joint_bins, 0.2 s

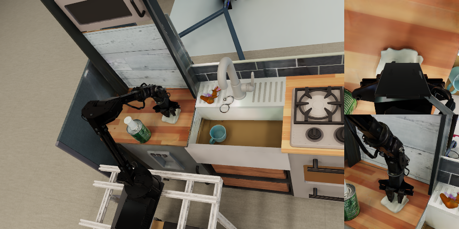R joints 5 17 28 1 42 -13, 301 25 19, 4 0 -100, 29 -96 1, 18. Camera -152 -516 860, 41 49 -77, 31 -87 -38

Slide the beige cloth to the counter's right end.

123 128 127 127 127 124 90
